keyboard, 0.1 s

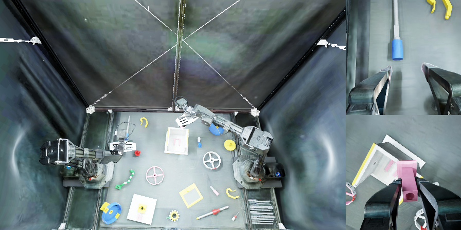R 101 1042 477, -20 97 11, 85 12 52, 18. L -255 1175 412, 2 74 67, 100 -3 0, 45. Camera 1236, 3 89 46, 100 -3 0

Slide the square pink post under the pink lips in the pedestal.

R> a4 f3 s9 k1 e4 x12 L> x1
